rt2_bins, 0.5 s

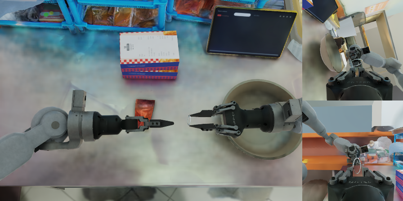R 360 -121 179, -3 100 0, 100 3 -1, 24. L 353 -59 182, 4 -100 -2, -27 -3 96, 9. Camera 157 -1 872, 35 -2 -94, -1 -100 2

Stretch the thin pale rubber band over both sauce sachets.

0 128 128 128 128 128 128 198 127 127 130 125 129 125 233
